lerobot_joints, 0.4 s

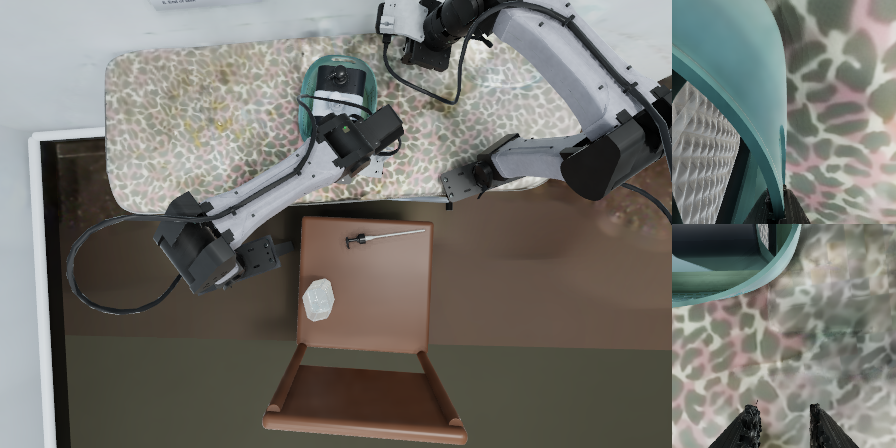R joints 16 77 69 -66 -15 -44, 254 -193 181, 18 32 -93, 88 -48 0, 20. L joints -72 107 83 -68 -16 43, 147 5 99, 25 13 -96, -87 46 -17, 3. Camera -6 0 849, 2 6 -100, -34 -94 -6
{"right_j1.pos": 15.8, "right_j2.pos": 77.2, "right_j3.pos": 68.9, "right_j4.pos": -66.1, "right_j5.pos": -14.9, "right_j6.pos": -44.2, "right_grip.pos": 22, "left_j1.pos": -72.4, "left_j2.pos": 107.3, "left_j3.pos": 82.9, "left_j4.pos": -68.0, "left_j5.pos": -16.3, "left_j6.pos": 43.5, "left_grip.pos": 3}

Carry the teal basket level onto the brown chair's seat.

{"right_j1.pos": 30.0, "right_j2.pos": 87.7, "right_j3.pos": 76.2, "right_j4.pos": -52.9, "right_j5.pos": -12.7, "right_j6.pos": -29.3, "right_grip.pos": 21, "left_j1.pos": -74.0, "left_j2.pos": 105.8, "left_j3.pos": 81.3, "left_j4.pos": -70.9, "left_j5.pos": -12.4, "left_j6.pos": 41.7, "left_grip.pos": 0}
